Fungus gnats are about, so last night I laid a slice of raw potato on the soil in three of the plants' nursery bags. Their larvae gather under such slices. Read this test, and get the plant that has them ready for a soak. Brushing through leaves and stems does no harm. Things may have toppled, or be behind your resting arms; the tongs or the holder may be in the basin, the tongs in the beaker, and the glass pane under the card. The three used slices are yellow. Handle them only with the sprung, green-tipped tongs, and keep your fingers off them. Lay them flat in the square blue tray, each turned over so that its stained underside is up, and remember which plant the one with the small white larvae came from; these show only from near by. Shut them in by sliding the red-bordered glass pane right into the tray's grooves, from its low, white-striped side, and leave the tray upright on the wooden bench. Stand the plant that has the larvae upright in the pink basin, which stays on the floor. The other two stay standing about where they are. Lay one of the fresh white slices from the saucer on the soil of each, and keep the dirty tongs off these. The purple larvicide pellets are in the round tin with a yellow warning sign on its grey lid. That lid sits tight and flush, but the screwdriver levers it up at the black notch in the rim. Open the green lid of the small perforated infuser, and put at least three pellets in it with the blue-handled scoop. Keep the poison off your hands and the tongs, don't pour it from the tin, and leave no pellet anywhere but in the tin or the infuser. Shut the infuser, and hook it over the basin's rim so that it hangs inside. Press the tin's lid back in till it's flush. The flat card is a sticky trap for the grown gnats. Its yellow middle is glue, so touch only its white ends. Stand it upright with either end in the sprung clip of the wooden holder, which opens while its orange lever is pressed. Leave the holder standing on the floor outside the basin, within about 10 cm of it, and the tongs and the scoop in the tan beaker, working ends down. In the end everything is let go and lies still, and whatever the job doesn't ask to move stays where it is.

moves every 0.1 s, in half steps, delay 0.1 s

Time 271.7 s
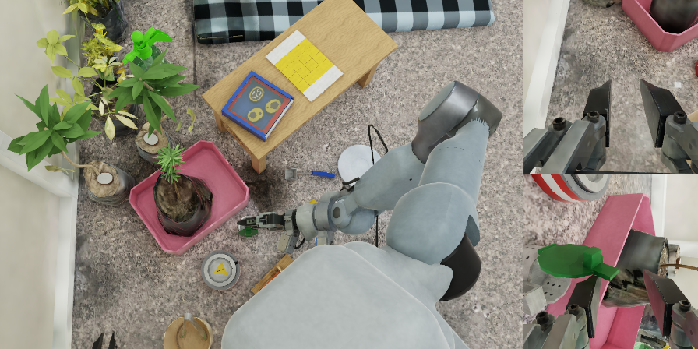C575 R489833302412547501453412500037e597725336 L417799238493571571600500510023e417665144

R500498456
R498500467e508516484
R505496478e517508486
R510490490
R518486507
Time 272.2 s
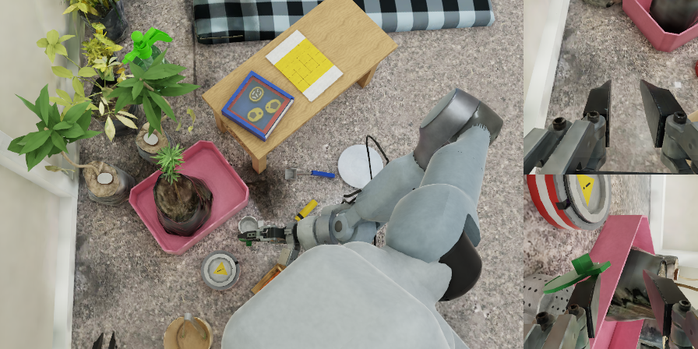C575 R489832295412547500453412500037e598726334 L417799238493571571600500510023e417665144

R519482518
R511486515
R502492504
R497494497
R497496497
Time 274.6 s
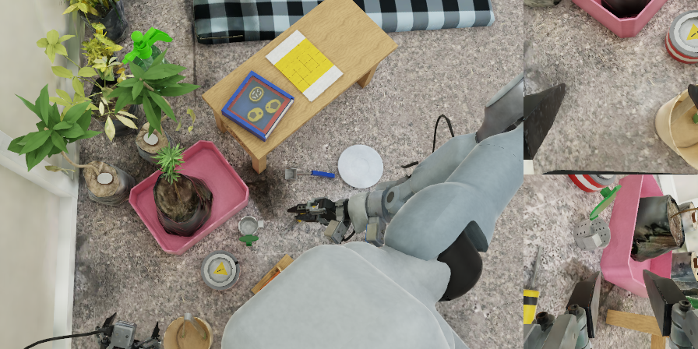C575 R522823309418557504448421533037e619701332 L433803248506581558597508478094e415675145

R541492516490508497500 L523504522497512500500
R553490518485512496500 L528514520495518503500
R574490530485516493500 L536516529495520503500
R545494514491508495500 L519508518497512503500
R545494514491508495500 L518512520497512503500
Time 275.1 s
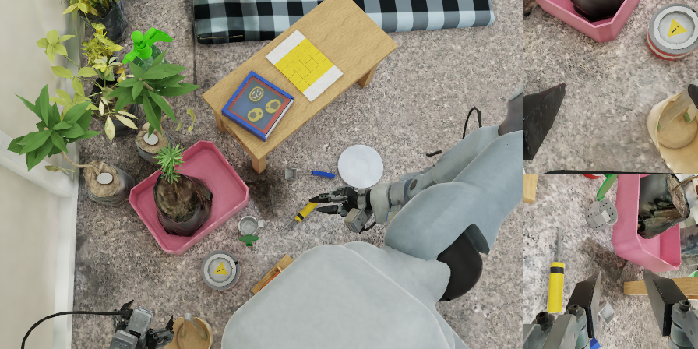C575 R535821314420560505449428546037e624691330 L441806253513584553593508465094e413684147

R556492520487512494500 L526520522495518503500
R574490530486516491500 L536522529494520501500
R547496518491510495500 L516512518496512502500
R549496517491508495500 L516516518496512502500
R557492521487512494500 L526526522495520503500
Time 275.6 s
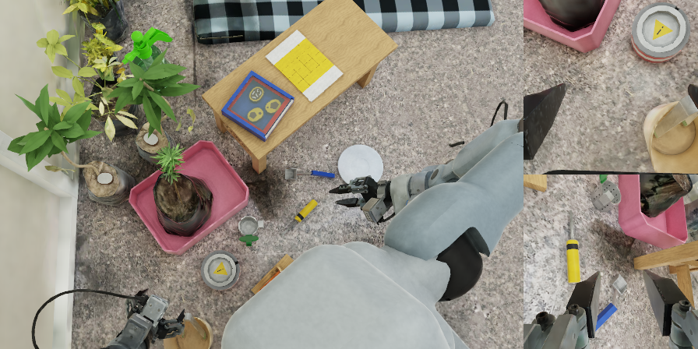C575 R547818318423563506451435557037e627683327 L447811257518586547587508452094e411694151

R571492530486514491500 L534530528496520502500
R556494520489510494500 L537538528494522501500
R543496514494508495500 L541546529494526501500
R528500510495506496500 L529534524496520502500e502558533
R515502504 L526536522494518501500e505554535
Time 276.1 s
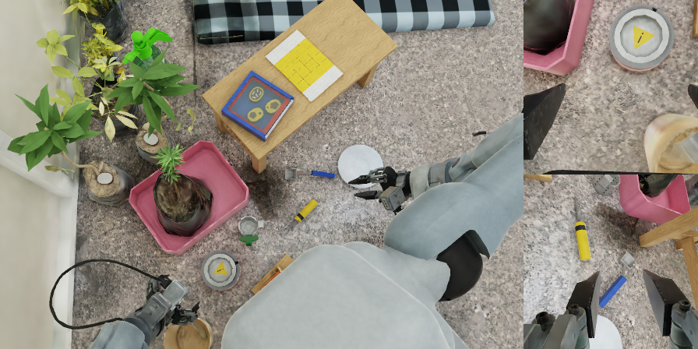C575 R558816323426567507454442567037e629676325 L457819264526588539576507435094e410709160

R507504501 L534544525494522501500
R504502501 L529540524496518499500
R504502501 L528544520496518499500
R504502501 L529552524494524501500
R504502501 L532546524496522499500
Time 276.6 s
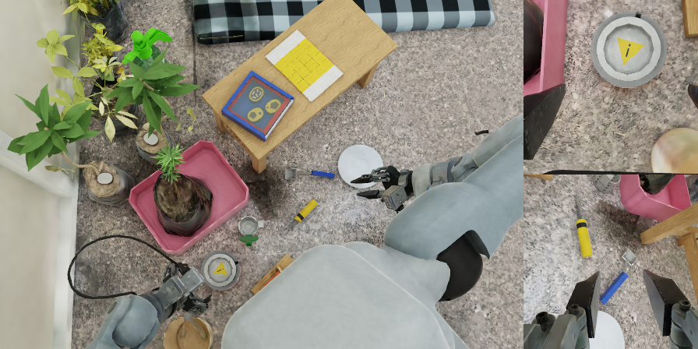C575 R559816324426567507454443568037e629676325 L466830270533590529560503420094e411722172

R504502501 L523540519497516500500
L518538512497514500500
L518534512498512499500
L512528510498510499500
L508522506497508500500
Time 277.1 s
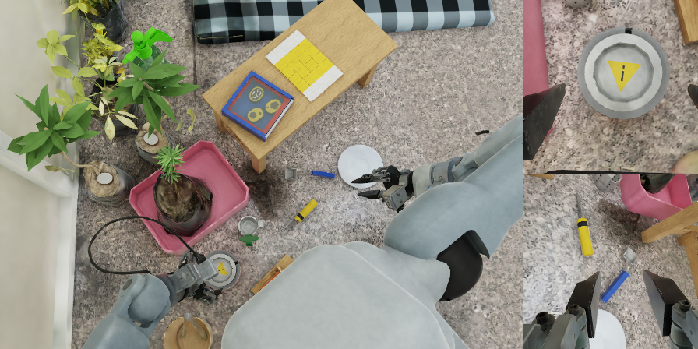C575 R560816324426567507454443568037e629676325 L472838274537590524551502414094e411729182

L506516505497506500500
L505514504
L505514504500504500500
L506514505500506500500
L507514504498506499500
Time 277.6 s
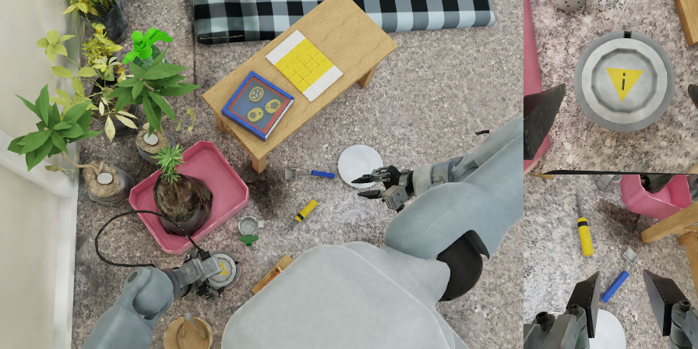C575 R560816324426567507454443568037e629676325 L474841276539590521547501412094e412731186

L505512504498506499500
L500508500
L497504500
hold
hold
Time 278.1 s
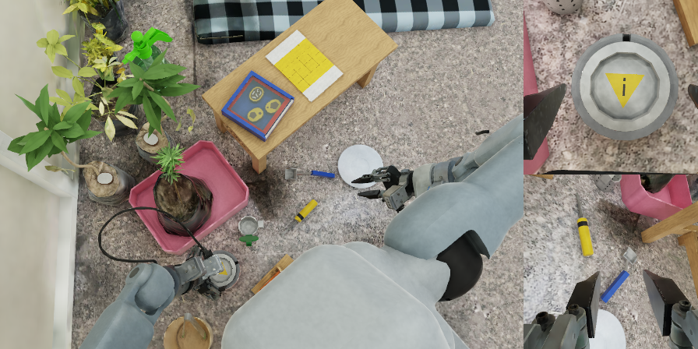C575 R560816324426567507454443568037e629676325 L475843276540590519544500410094e413733189

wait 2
L500506500
L503512500500502500500
L503516500
L501518498499504502500
L501514498
L501512498
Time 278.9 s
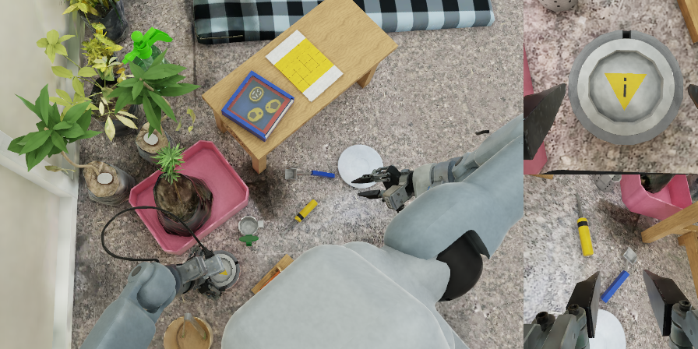C575 R560816324426567507454443568037e629676325 L475846276540590518542500409094e413734190

L500514500500502500500
L500514500
L500514500500502500500
L500514500
L501514498
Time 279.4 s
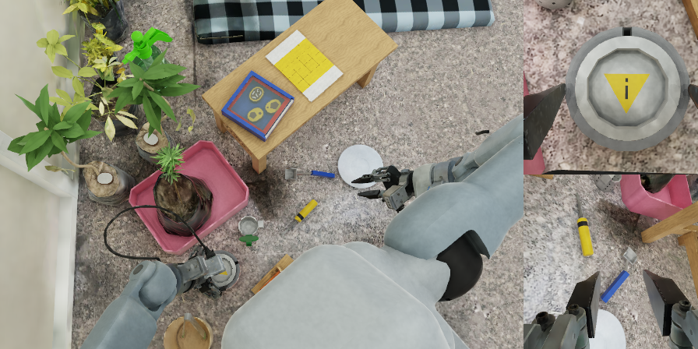C575 R560816324426567507454443568037e629676325 L475849277540590518540500409094e414735192

L501512498
L501510498
L498510499
L500510500
L500500500
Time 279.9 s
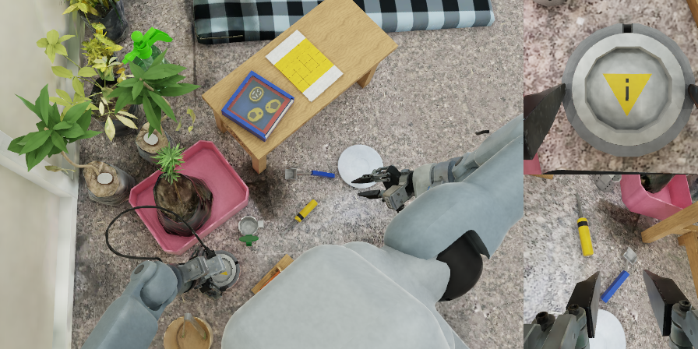C575 R560816324426567507454443568037e629676325 L476851277541590518540500408094e415736193

L500500500
hold
hold
hold
L498500499500500500481
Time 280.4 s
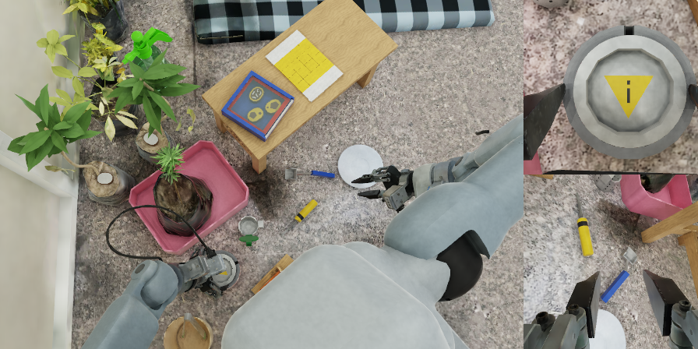C575 R560816324426567507454443568037e629676325 L476851277540590518540500408095e415736193

L498500499500500500481
L500502497500500500485
L498504496500500500491
L498502496500500500491
L498502496500500500491
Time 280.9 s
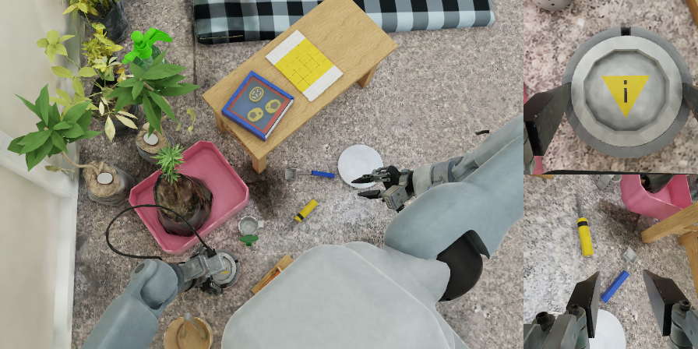C575 R560816324426567507454443568037e629676325 L476850277541589518540500408086e415736193

L498502496
L500502497
L500496497
L498488499
L500472500
L505458504
L506460508
L505466512
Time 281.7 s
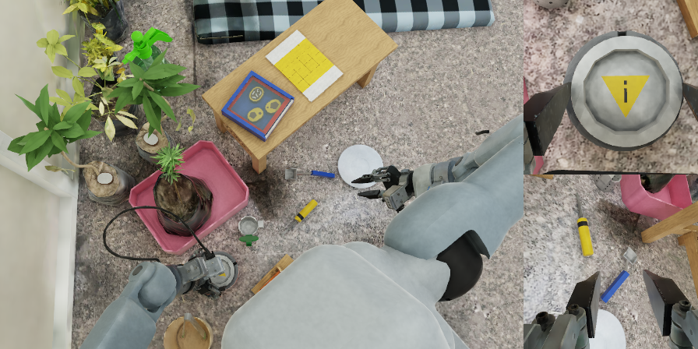C575 R560816324426567507454443568037e629676325 L475846276540590517540500408086e413734191

L504478511
L504486511
L504492508
L505492507
L503494505
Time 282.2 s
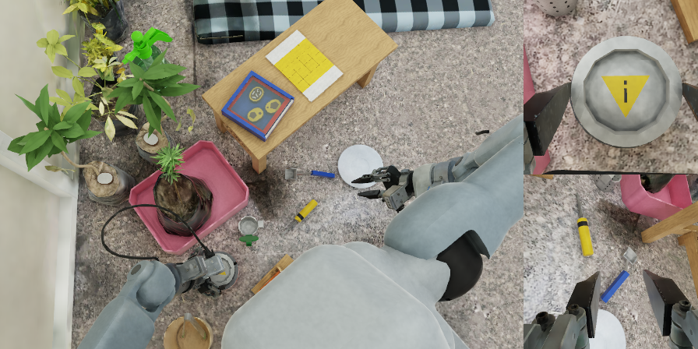C575 R560816324426567507454443568037e629676325 L475844276540590518540500408086e413733191

L502496504
hold
hold
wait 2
R496506505497504500495 L493488496500496500490
R494514508493506499495 L484476492500494500490
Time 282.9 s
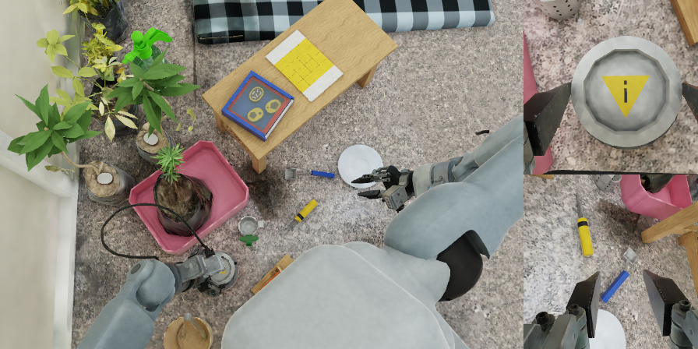C575 R560816324427568507455443569037e629677325 L475842277541590518541500409086e412731189

R485522511487510500500 L469460485502488501490
R481526520484514500500 L461448484504484501490
R481524520484512500500 L464448484504484501490
R482526519484512500500 L466448482503484500490
R481528520484514500500 L461446481504484498490
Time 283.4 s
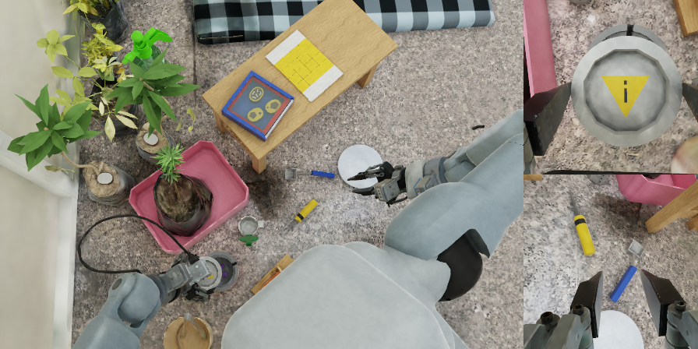C575 R557822328428569506463455581033e627682327 L467831272538589525552501415085e409723178

R479528522483514502500 L454446480504482501490
R479528522483514502500 L455446479503482500490
R481530523483514499500 L457446477504482498490
R481528520483514499500 L452450479506482499490
R481526523484514500500 L452454476506480499490
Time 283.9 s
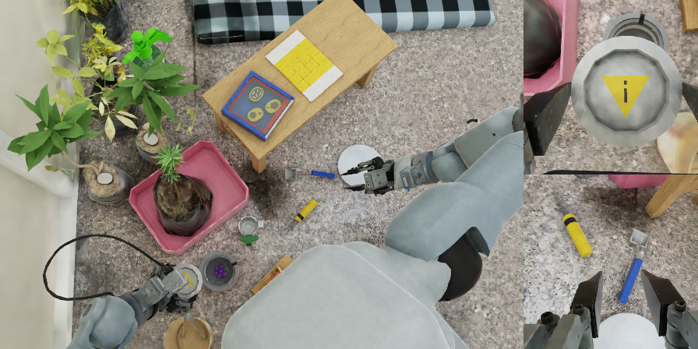C575 R554829332429570504474468591033e625688329 L456819267534588532564503423085e408712166

R482528522484514500500 L452454476504480498490
R481528523486514499500 L449454474504480498490
R486518514491508498500 L467472486503488500490
R486518514490510500500 L466476482503488500490
R485524519484514500500 L458466478505482497490
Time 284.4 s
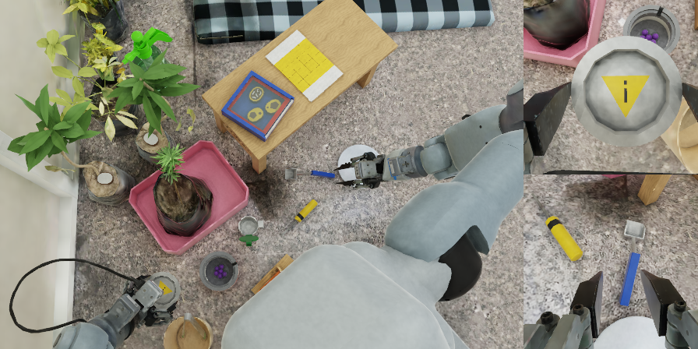C575 R551836337431572504486481597033e622694331 L445808262531586541576504435085e410696154

R479528522484514500500 L440464472504478498490
R480528525486514499500 L442466473505478497490
R481530520484516497500 L440468472505478497490
R482526519486514499500e494528498 L442476470504480498490
R486518514490508500500e498524493 L440480469505480497490
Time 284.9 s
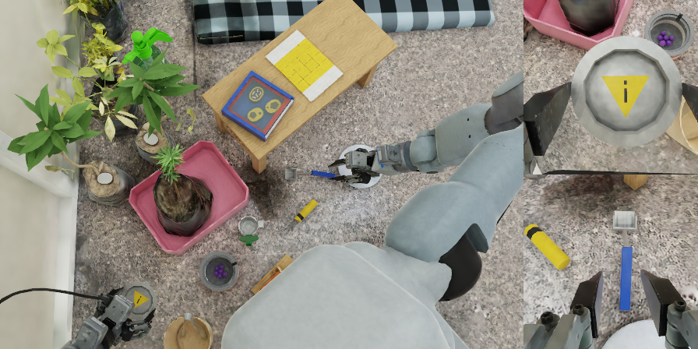C575 R546843341432573502499496600033e619700332 L431799256525582551587504451085e413682146

R493514512493508499500 L436482468507478495490
R496512507494506501500 L440488466503478497490
R496508502 L449494471503482497490
R498504499 L459496477503486497490
L461500475501488498490
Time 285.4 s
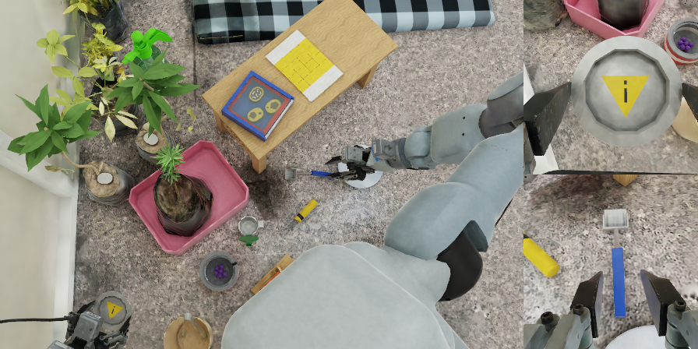C575 R546845343432573502503500600033e619703332 L419795250520579559594502465085e416672143

R497500497 L470500480501490498490
R497500497 L474502484501492498490
R497500497 L480502486501494498490e498486506
L482502488501494498490e498486506
L482502488500494500490
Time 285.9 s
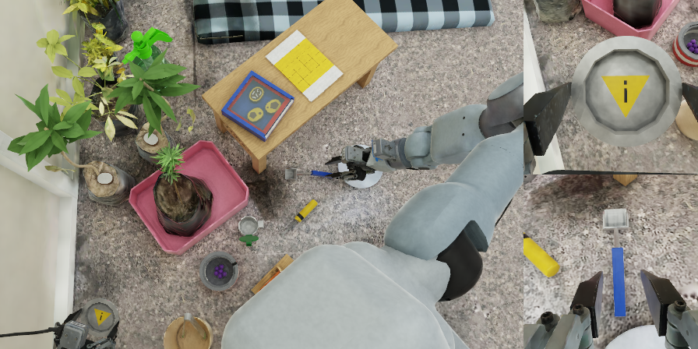C575 R545845343432573502503500600033e619703332 L414794248518577561596501471085e417669143

L480502489500494500490
L480502489500494500490
L485504490
L492504491
L497502495
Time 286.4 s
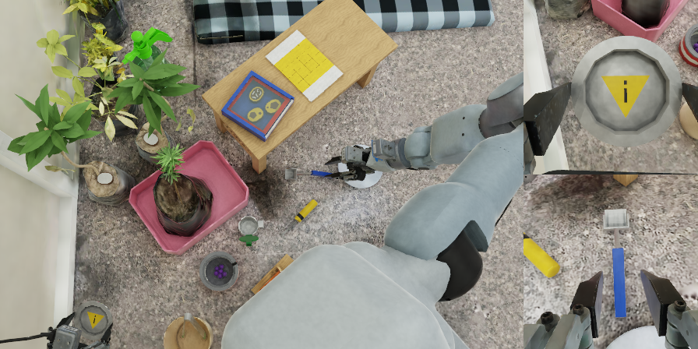C575 R545845343432573502503500600033e619703332 L411793247516576563597501474085e417667143

L497504495
L498504496
L498504496
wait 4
R500508500
R500518500
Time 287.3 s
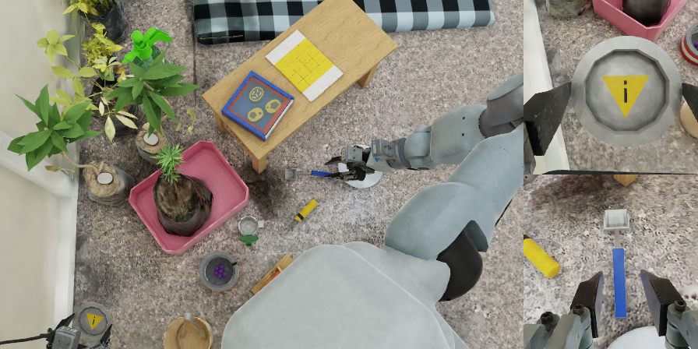C575 R545845343432573502503500600033e618703332 L410794246516576562597501475085e417667143

R503528500
R506532502
R507532501
R509522502
R509518502
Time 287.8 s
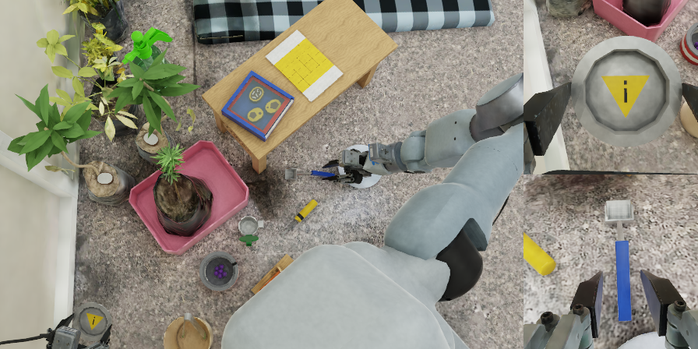C575 R544851342431573502503500600033e616709332 L410794246516577562597501475085e417667143

R507516504
R504518501e503516490
R506518499e505516488
R506512502
R505510504
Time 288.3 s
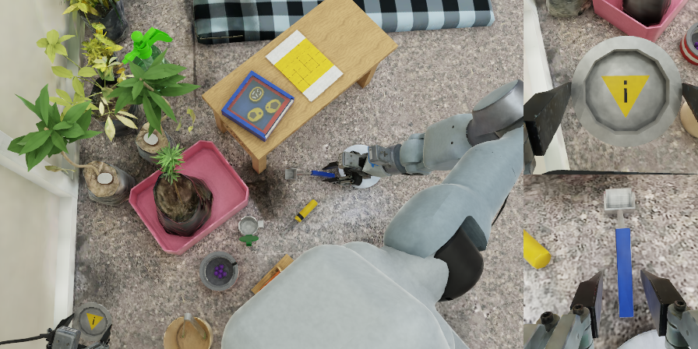C575 R545855342432573502503500600033e616712330 L410794246516577562597501475085e417667143

R505510504
R503506503
R503502503
R503500503
R503500503
R503500503
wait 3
R502500501501500498467
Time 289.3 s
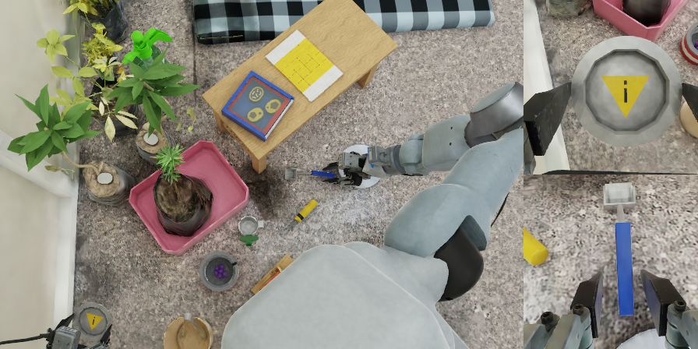C575 R545856342432573502503500600033e615713330 L410794246516577562597501475085e417667143

R502500501501500498467
R500500500500500500478
R498500499500500500489
R498500499500500500489
R498500499500500500489
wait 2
R500490500
R498480499
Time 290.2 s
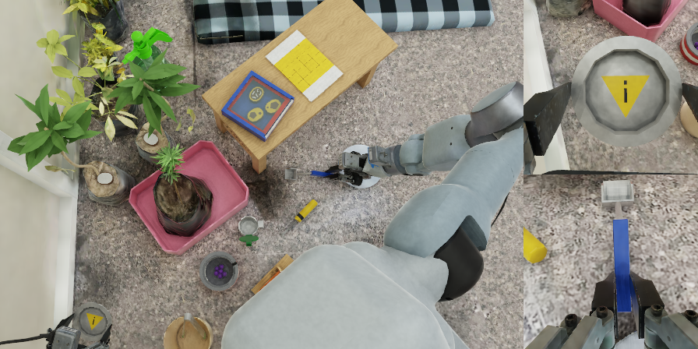C575 R545856342432573502503500600012e616712330 L410794246516577562597501475085e417667143

R491458495507494501490
R483442489513488500490
R471432479518482500490
R462432471521478499490
R457434464523476501490
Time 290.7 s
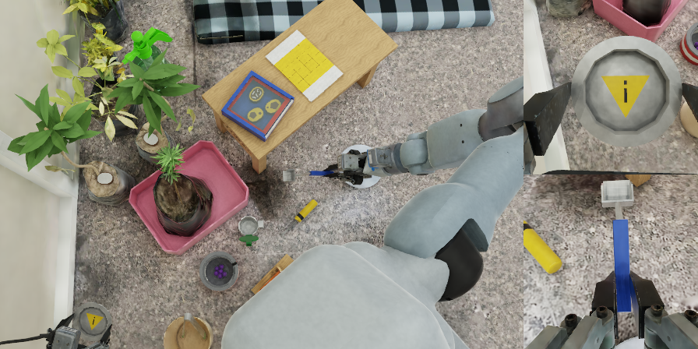C575 R542843339433574504490486599012e620702330 L410794246516577562597501475085e417667143

R458438466523474501490
R460442467523474501490
R459442471524476499490
R460444470524476499490
R457444470524476499490
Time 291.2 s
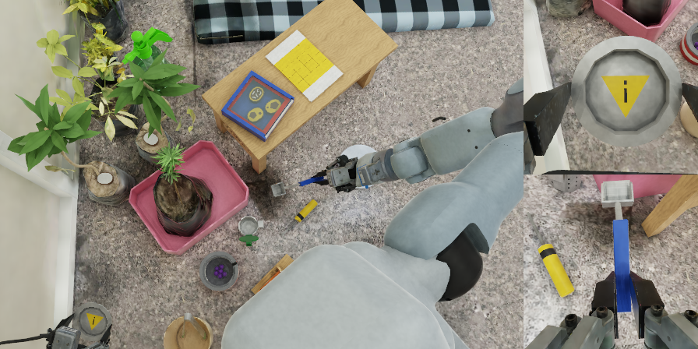C575 R534831333434575505470468590012e623693330 L410794246516577562597501475085e417667143

R457448470524476499490
R457450470523474501490
R459452471524474499490
R462456474525476498490
R459456469523474498490
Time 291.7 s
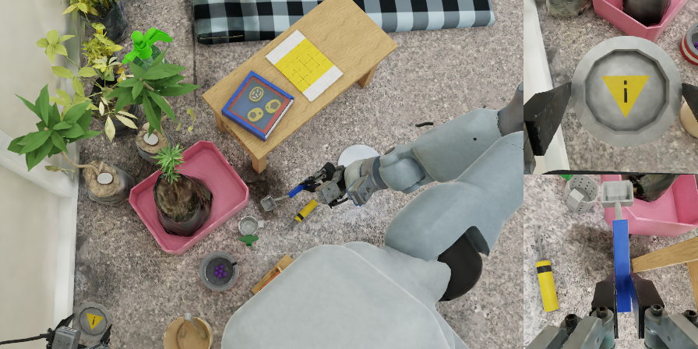C575 R525820326434575507450450571012e625688329 L410794246516577562597501475085e417667143

R460458470523474498490
R460460473524476499490
R460464470524476499490
R461468468523474498490
R460470467523474498490
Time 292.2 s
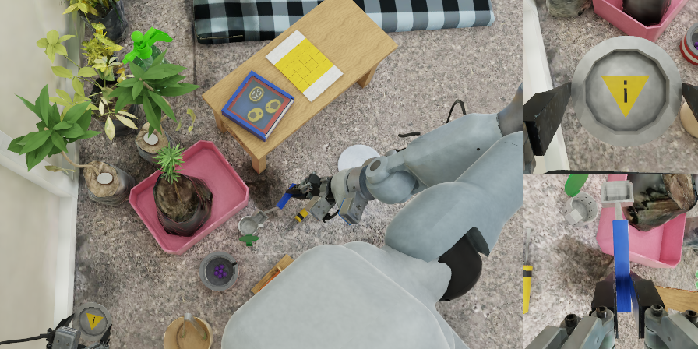C575 R517811319435576508435439545012e625688329 L410794246516577562597501475085e417667143

R460472470523474498490
R459474469523474498490
R460476470523474498490e496528499
R460478467523474498490e496532499
R464484468521476497490
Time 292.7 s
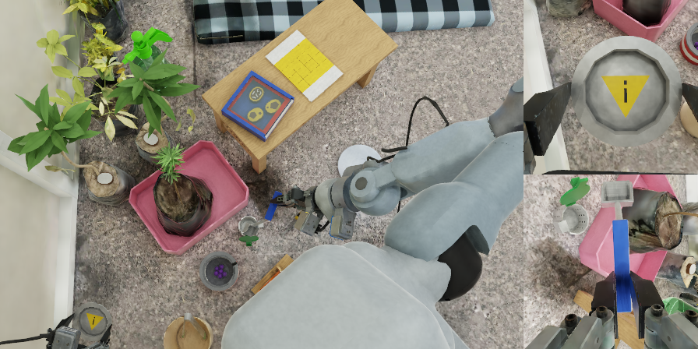C575 R508805312436576510425435514012e623692330 L410794246516577562597501475085e417667143

R463484467521474497490
R461486468524474496490
R461488468524474496490
R463494467521474497490
R464496468521474497490
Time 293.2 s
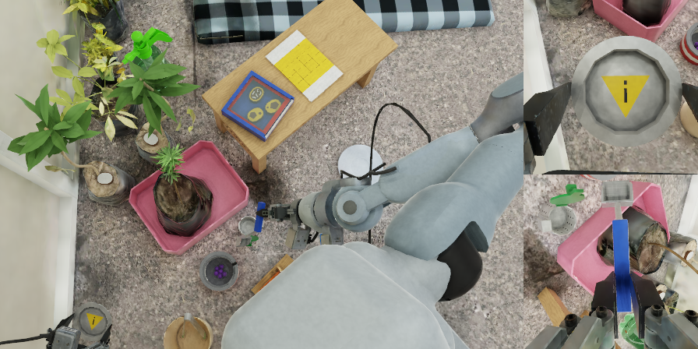C575 R499803305436576511423439482012e619702332 L410794246516577562597501475085e417667143

R464498468522474495490
R463500467522474495490
R461502468523474498490e467556499
R466504469524474496490e467554496
R469512472524474493490
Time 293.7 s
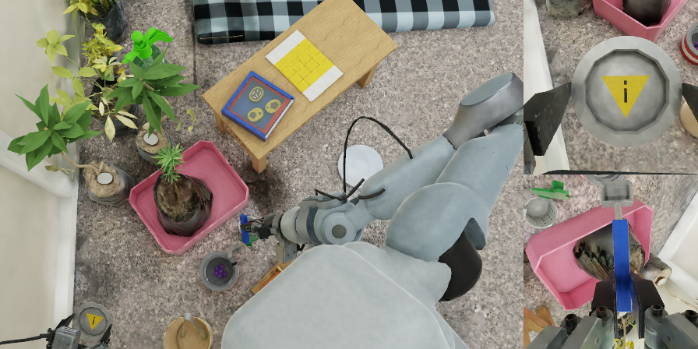C575 R490803297436576512429449452012e610714334 L410794246516577562597501475085e417667143

R466512469521474494490
R466514472522474495490
R465516474524474493490
R466520472524474493490
R465520474522474495490
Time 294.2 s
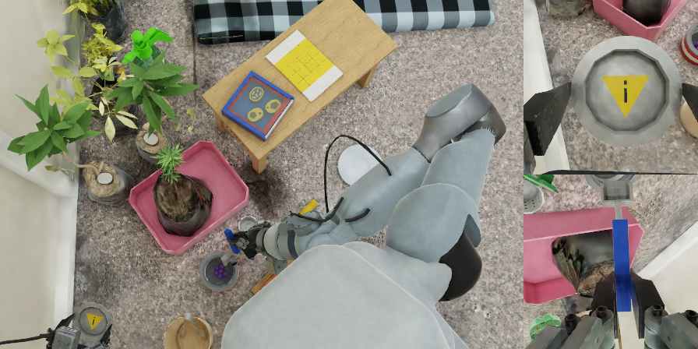C575 R480806289437577514443467425012e598726334 L410794246516577562597501475085e417667143

R481516485514484496490
R494508498504496498490
R500504503e505504494
hold
hold
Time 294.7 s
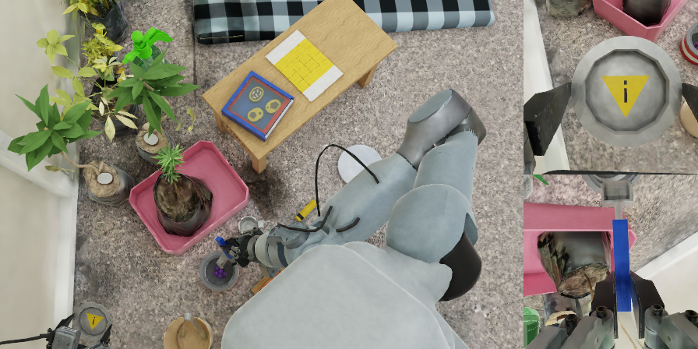C575 R478808287438577514448472419012e593730334 L410794246516577562597501475085e417667143

hold
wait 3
R497502497503496500490
R494504495506490499490
R489510485508480496490
R481514482511472496490
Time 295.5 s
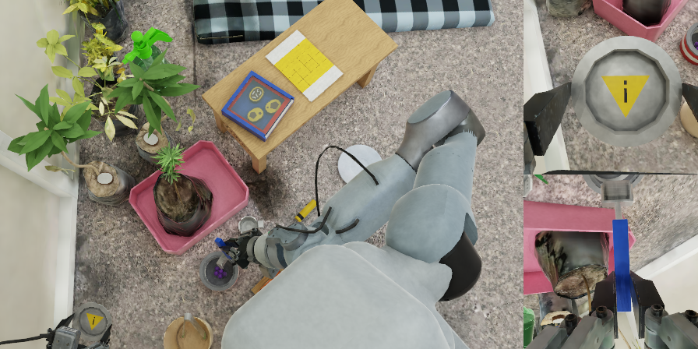C575 R477809286438577512452475416012e592731334 L410794246516577562597501475085e417667143

R475516480514468499490
R477520481514468499490
R479520478514468499490
R480518481515468497490
R480518481514468499490
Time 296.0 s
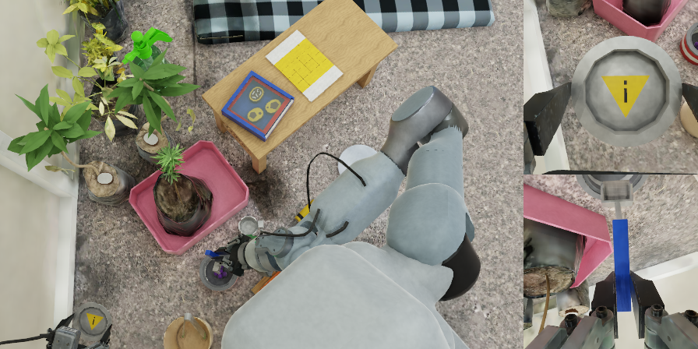C575 R472813280437577504477486404012e584732336 L410794246516577562597501475085e417667143

R480516483513472500490
R488514490510480500490e483504502
R490510490507484501490e487504500
R492510491506486499490
R490508490506486499490
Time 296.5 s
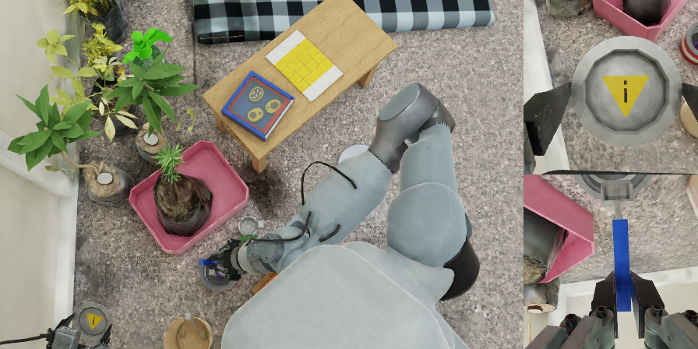C575 R468816276437577498497495400012e579732338 L410794246516577562597501475085e417667143

R489508494507486501490
R494506495506490499490
R495506496504492498490
R494506492504490501490
R495504496503492503490
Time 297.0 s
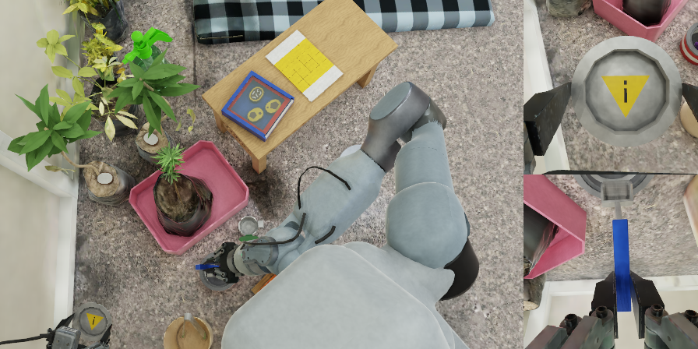C575 R466818274437577495507500400012e575732339 L410794246516577562597501475085e417667143

hold
hold
hold
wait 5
R497522503
R496546502
